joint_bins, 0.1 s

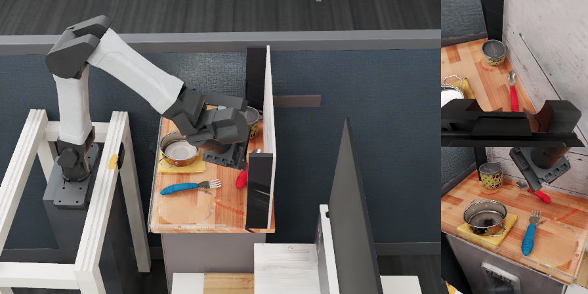R joints -11 98 60 -28 -36 -70, 378 -7 58, 45 51 -74, 86 -45 21, 48. Camera 391 -950 1093, -3 70 -72, 100 4 -1

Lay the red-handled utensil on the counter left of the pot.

128 130 127 129 128 127 167
